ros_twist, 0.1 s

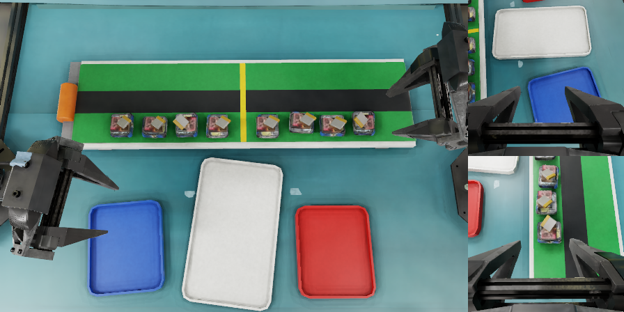R 113 -257 102, -1 66 -75, 100 -1 -2, 60. L -49 184 134, -10 -70 -70, -99 15 0, 57. Camera -133 0 685, 28 0 -96, 0 -100 0

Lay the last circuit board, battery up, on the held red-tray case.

right_twist: {linear: {x: -0.004, y: -0.009, z: 0.053}, angular: {x: 0.00, y: 0.00, z: 0.00}}
right_gripper: {position: 0.060}
left_twist: {linear: {x: 0.000, y: 0.000, z: 0.000}, angular: {x: 0.00, y: 0.00, z: 0.00}}
left_gripper: {position: 0.058}
